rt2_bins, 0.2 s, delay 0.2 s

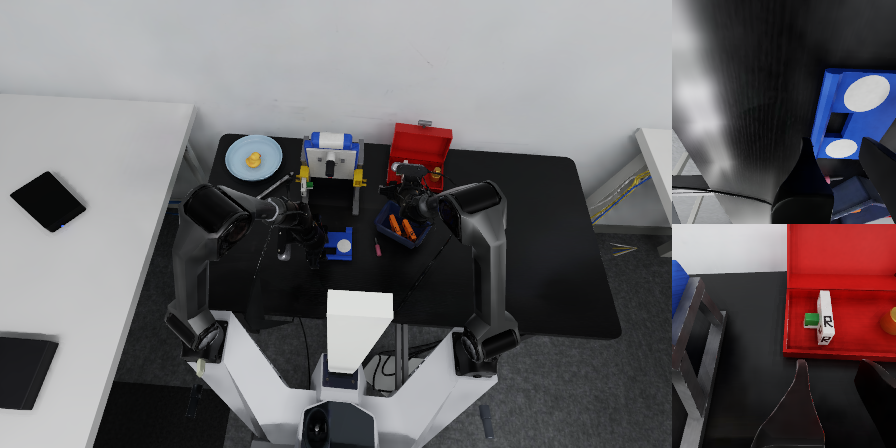R 469 -168 74, 78 -1 -63, -5 -100 -4, 40. L 254 52 60, 6 -31 -95, 100 2 6, 44. Camera -150 14 988, 46 1 -89, 5 -100 2

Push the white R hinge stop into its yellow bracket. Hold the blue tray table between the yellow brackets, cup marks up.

0 132 127 124 127 127 128 150 128 128 128 128 128 128 140
